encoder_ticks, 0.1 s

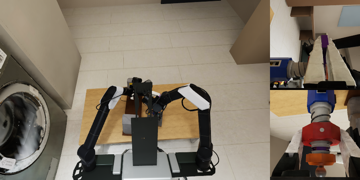R joints 62 101 -69 25 -58 -122, 304 -99 515, 52 -13 -84, 20 98 -3, 50. L joints -37 132 -104 -11 -67 -44, 374 -112 533, -23 -97 1, -2 2 100, 9. Camera -189 39 1439, 56 1 -83, -3 -100 -3
2757,3198,1268,2331,1386,660,50,1630,3545,866,1927,1286,1544,9

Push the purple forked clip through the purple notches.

2757,3198,1269,2330,1387,659,9,1626,3531,895,1921,1296,1556,0
